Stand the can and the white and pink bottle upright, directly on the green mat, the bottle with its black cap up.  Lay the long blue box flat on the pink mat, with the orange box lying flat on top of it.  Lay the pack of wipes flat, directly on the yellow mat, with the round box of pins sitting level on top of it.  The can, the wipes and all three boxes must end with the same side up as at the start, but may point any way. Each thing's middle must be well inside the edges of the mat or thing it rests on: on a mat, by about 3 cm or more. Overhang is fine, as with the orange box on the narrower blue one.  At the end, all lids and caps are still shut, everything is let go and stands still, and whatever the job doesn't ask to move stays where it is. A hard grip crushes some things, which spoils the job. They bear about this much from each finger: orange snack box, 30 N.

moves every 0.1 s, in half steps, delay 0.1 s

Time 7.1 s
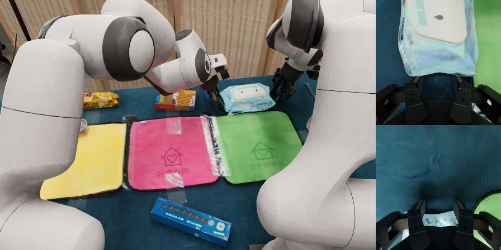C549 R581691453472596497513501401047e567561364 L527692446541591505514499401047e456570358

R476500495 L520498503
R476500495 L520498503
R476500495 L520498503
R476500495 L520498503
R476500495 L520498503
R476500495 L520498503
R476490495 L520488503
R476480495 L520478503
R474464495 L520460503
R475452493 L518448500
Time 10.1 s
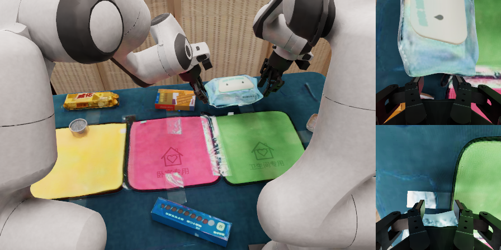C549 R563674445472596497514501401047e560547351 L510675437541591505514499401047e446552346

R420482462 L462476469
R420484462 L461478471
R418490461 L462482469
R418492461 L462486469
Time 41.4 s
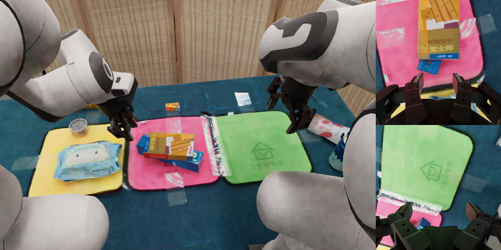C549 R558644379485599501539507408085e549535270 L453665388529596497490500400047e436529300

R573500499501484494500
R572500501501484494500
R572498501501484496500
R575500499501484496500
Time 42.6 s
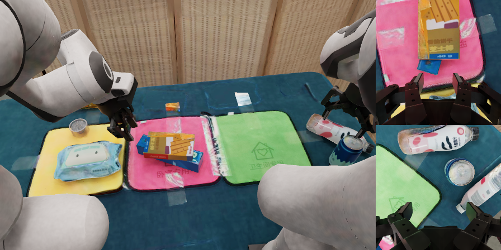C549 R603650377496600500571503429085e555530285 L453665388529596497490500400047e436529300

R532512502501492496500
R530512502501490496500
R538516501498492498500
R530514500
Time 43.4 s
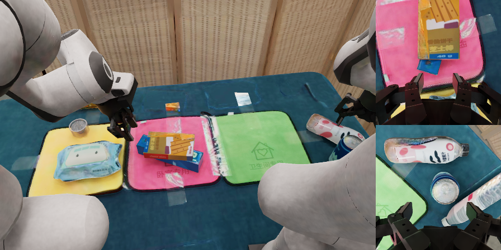C549 R613654377499600500577501436085e559529292 L453665388529596497490500400047e436529300

R518506502500496498500
R518504500
R514504500500498498500
R508504503
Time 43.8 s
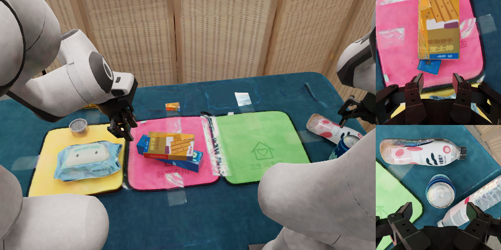C549 R616656376499600500579501438085e561529294 L453665388529596497490500400047e436529300

R503502504
hold
R504500502
hold
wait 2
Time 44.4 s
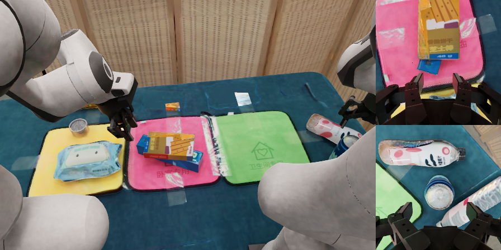C549 R617656377500600500579500439085e561529295 L453665388529596497490500400047e436529300

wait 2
R500508500
R500514502
R502534502
R503546504
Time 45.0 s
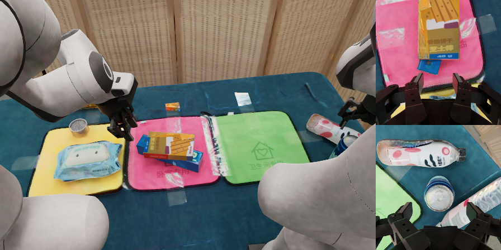C549 R617658377500600500579500438085e562529297 L453665388529596497490500400047e436529300

R501554504
R501546504
R500530502
R500524500
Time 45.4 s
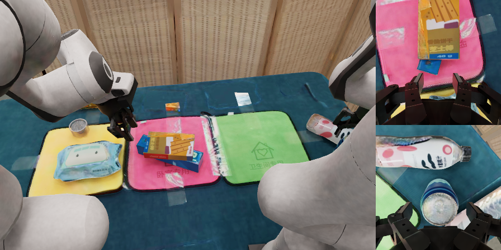C549 R618668378500600500579500438085e566529305 L453665388529596497490500400047e436529300

R498522500
R498522500
R500518500
R500514500
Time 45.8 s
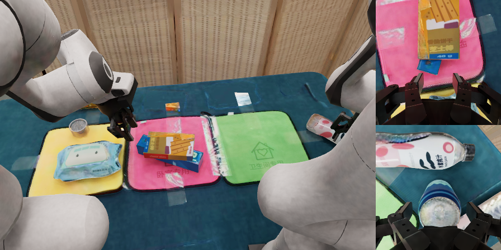C549 R618673377500600500579500438085e568530310 L453665388529596497490500400047e436529300

R500510500
R498512502
R498512502
R498512500
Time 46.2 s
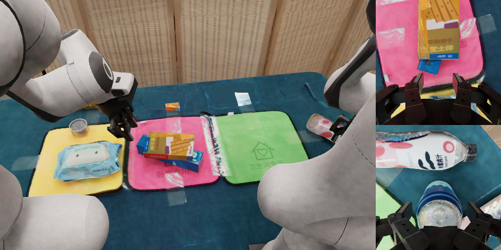C549 R618675378500600500579500438085e569530312 L453665388529596497490500400047e436529300

R500506500
hold
hold
hold
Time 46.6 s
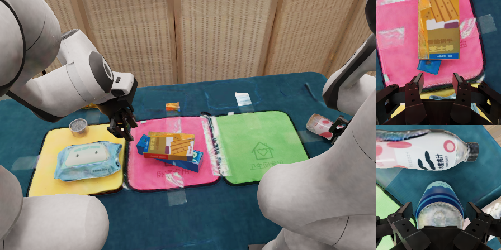C549 R618676378500600500579500438085e569531314 L453665388529596497490500400047e436529300

R498500500500500500460
R498500500500500500460
R500500498500500500460
R500498500500500500460
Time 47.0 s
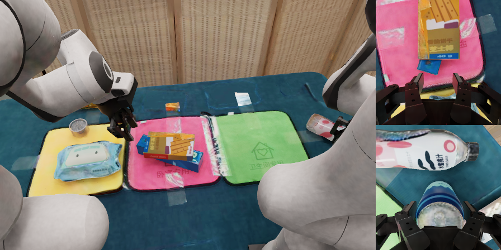C549 R618676378500600500579500438067e569531314 L453665388529596497490500400047e436529300

R500496500500500500460
R500496500500500500460
R498484500500498500460
R498474500
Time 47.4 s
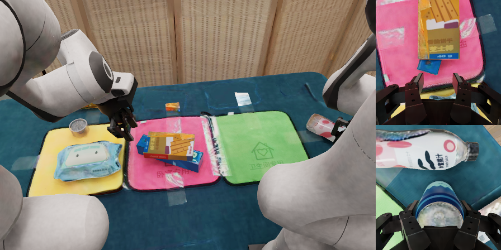C549 R618676378500600500579500439063e569531313 L453665388529596497490500400047e436529300

R492456503
R485450504500496500490
R469454508498492500490
R458462511498490500490
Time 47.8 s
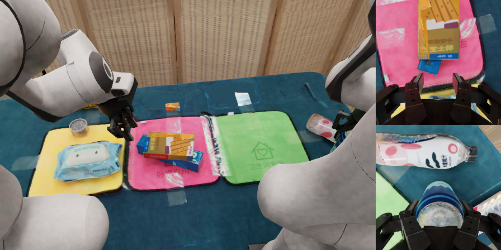C549 R615668378500600500581500441063e566529306 L453665388529596497490500400047e436529300

R446478515500486500490
R439486519500486500490
R435494518500486500490
R435496522500484500490
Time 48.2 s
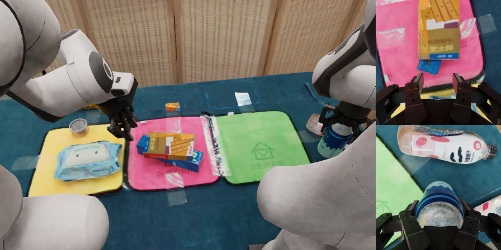C549 R604664382500600500586500450063e562529300 L453665388529596497490500400047e436529300

R435496522500484500490
R435498520500486500490
R437498518500486500490
R441498519502486500490
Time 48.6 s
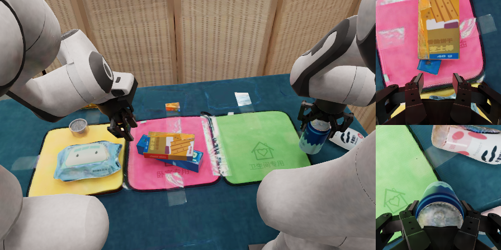C549 R590664386500600499592500461063e560529299 L453665388529596497490500400047e436529300

R452508516502488500490
R460518513500492500490
R479516507
R489518509500498500490
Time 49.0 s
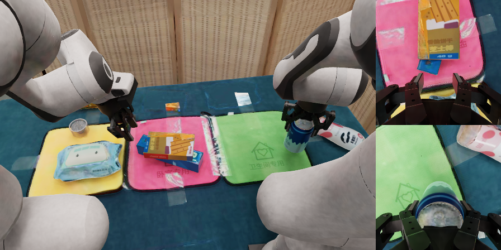C549 R580666388500600499595500468063e559529301 L453665388529596497490500400047e436529300

R495518507
R493524505
R493518505502498500490
R498510504
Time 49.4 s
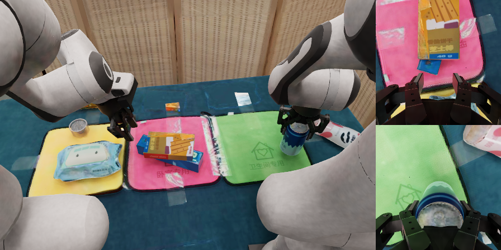C549 R579670389500600499595500469063e560529306 L453665388529596497490500400047e436529300

R500510502
R500514502
R501516504
R499514504
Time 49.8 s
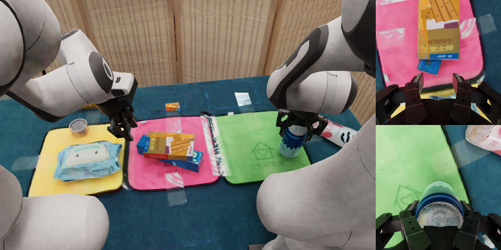C549 R579673389500600500595500469063e560529309 L453665388529596497490500400047e436529300

R499508504
R499502504
R499498504
R499498504
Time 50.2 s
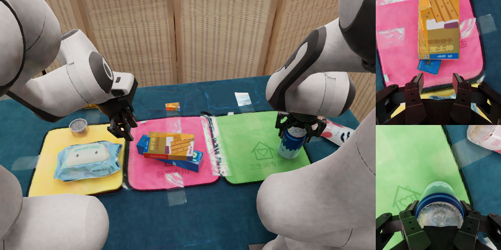C549 R578675389500600500595500469063e561529311 L453665388529596497490500400047e436529300

hold
hold
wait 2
R500500500500500500522
R500498500500500500522
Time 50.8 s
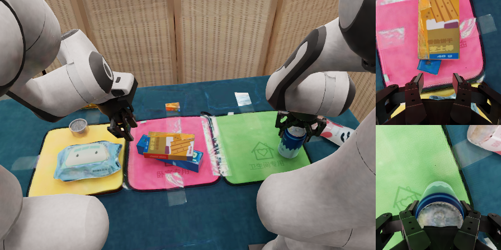C549 R578675389500600500595500469063e561529311 L453665388529596497490500400047e436529300

R500498500500500500522
R500500498498500500515
R501492496498500500507 L494502503500502502538
R500480500 L487502506502502502538
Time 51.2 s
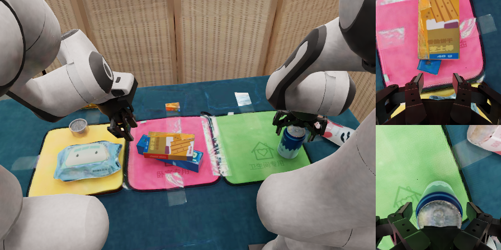C549 R578675389500600500595500469085e561529311 L453665388529596497490500400047e436529300

R508452501500496500500 L465504518501500506536
R512434500500492500500 L446508525501500508526
R516438500500492500500 L446508525501500508517
R524462499498486500500 L448508526501502506508
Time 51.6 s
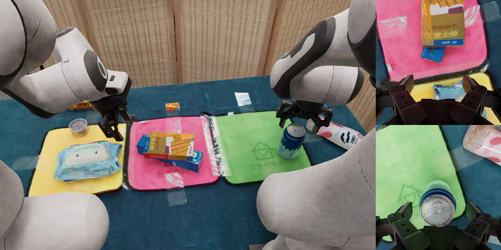C549 R579666390500600500596500472085e559529303 L447666391525597497490500401077e435529302

R534480502498478500500 L448508528501502508500
R549490508500470500500 L437510532501500510500
R553496509500466500500 L435510534501500510500
R553508509498466500500 L438508530501502510500
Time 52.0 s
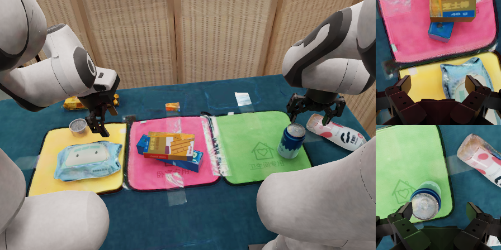C549 R587660391500600501600500491085e560529299 L434668397519598498489500401085e432531309

R555512511498466498500 L438508530501502510500
R557510513500464498500 L437510532503500510500
R557510511500464500500 L437510532503500510500
R555510509500464500500 L438510530501502510500
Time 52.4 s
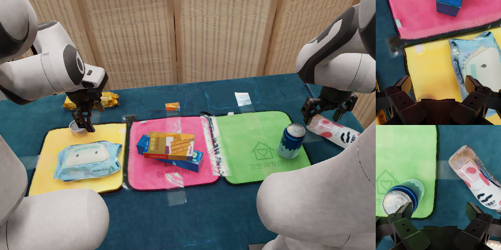C549 R598661393500600500598500518085e563529305 L421670404512599499488500401085e428532315

R555510511500464500500 L437508532501502510500
R555510511500464500500 L437510532501500510500
R559510511500462500500 L437510532501500510500
R561510514500462500500 L444508527501502510500
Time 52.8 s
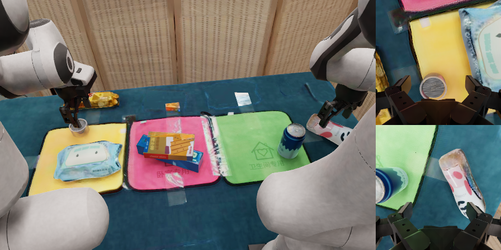C549 R609663395500600500589500545085e566530311 L408671410505600499487500401085e425535321

R555510511500464500500 L455506525501502508500
R535508508500478500500 L476504513
R530506506500482500500 L489502507
R526506505500480500500 L496500501
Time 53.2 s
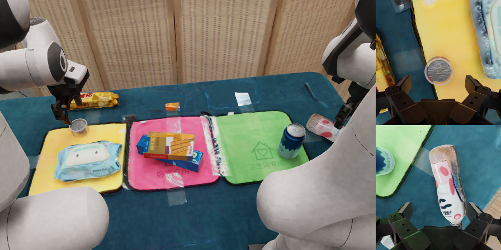C549 R618665397500600500579500562085e568531317 L400673414501600500486500401085e423537325

R531506506500484500500 L498500502
R526506503500486500500 L496500501
R518504504500488500500
R516504502500490502500
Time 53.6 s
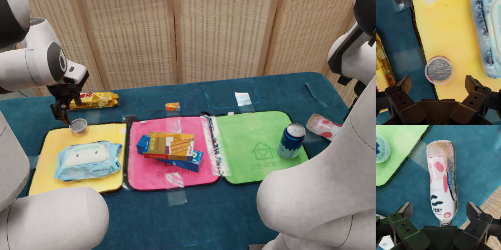C549 R623665398500600500569500573085e569532321 L399673414501600500486500401085e423537326

R518504502500492500500
R518504502500492500500
R516504502500490500500
R512504502500494500500
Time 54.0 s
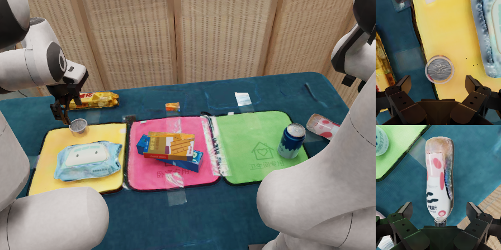C549 R626666399500600500564500576085e570533322 L399673414501600500486500401085e423537326

R508502499
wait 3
R500510498
R500518498
R500540500 L500510500
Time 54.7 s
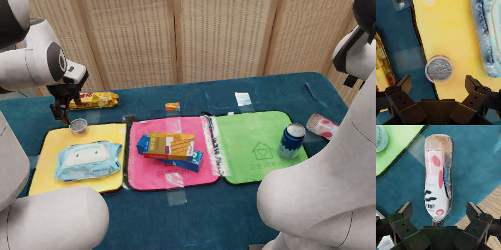C549 R627667399500600500562500578085e571534324 L399673414501600500486500401085e423537326

R500554502 L500520498
R500562502 L500544498
R502554500 L500552498
R502536500 L500542500
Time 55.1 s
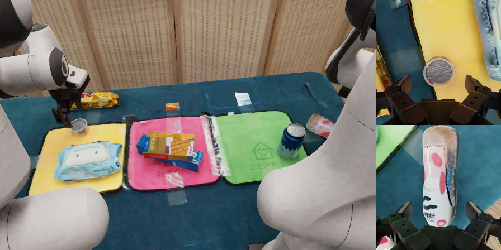C549 R627677398500600500562500578085e572537331 L399678414501600499486500401085e422539329

R500526502 L500530500
R500524502 L500522500
R500526502 L500526500
R502522500 L500524500
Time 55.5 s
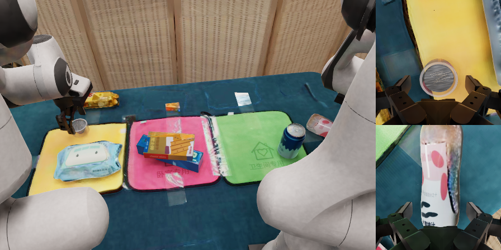C549 R627683398500600500562500578085e574539335 L399685414501600500486500401085e421542334

R502516502 L500516502
R502512502 L500512502
R502514502 L500512502
R502514502 L500514500
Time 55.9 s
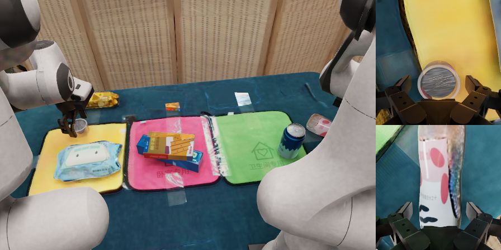C549 R627686398500600500562500578085e575540338 L399689414501600500486500401085e420543336

R500514502 L500514500
R502510500 L500510500
R502506500 L500504502
hold
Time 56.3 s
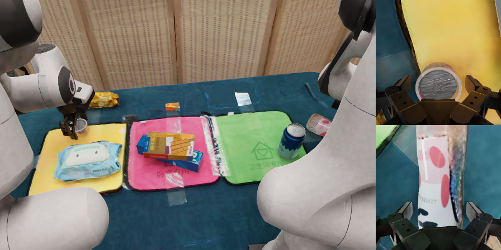C549 R627688398500600500562500578085e575541340 L399691414501600500486500401085e419545338

hold
hold
hold
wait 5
R500500500500502500460 L500500500500500502460
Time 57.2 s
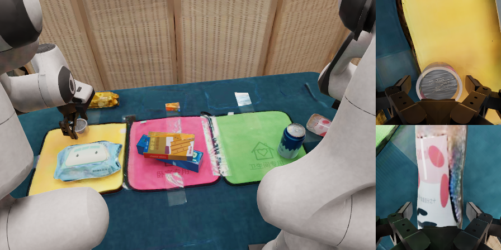C549 R627689398500600500562500578085e576542340 L399691414501600500486500401085e419545338

R500500500500502500460 L500500500500500502460
R500498500500500500460 L500500500500500502460
R500498500500500500460 L500500500500500500460
R500498500500500500460 L498498498500500500460
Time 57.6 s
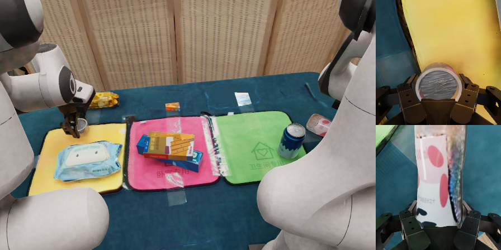C549 R627688398500600500563500578062e576542340 L399691414500600500486500401061e420545338

R498498500498500500460 L500498498500500500460
R500492500498500500460 L500492500500500500460
R500486500500500500460 L500484500500500500460
R498466500500500498490 L503464494
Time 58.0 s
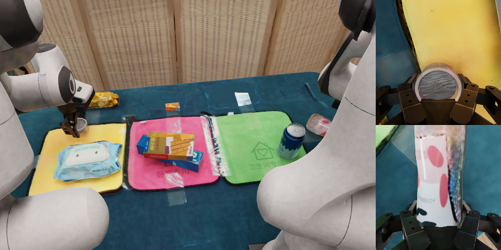C549 R627688398500600500563500578062e575542340 L399691414500600500486500401059e420544338

R496448499499500496490 L505448491
R488432502495498489490 L511426477
R481428504492498485490 L518416468
R473434503489496476490 L526422451
